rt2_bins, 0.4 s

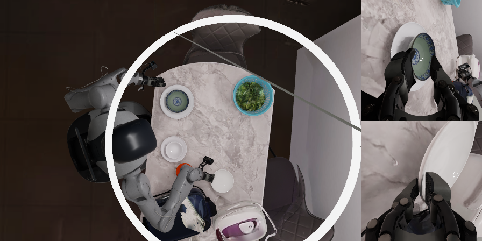R 412 -423 69, 55 -45 -70, 55 -43 71, 9. L 304 256 134, 82 -40 -41, 18 -50 85, 21. Camera 281 14 1975, 3 -1 -100, 95 -32 3

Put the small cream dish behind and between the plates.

0 134 212 128 129 128 197 255 128 128 128 128 128 128 210
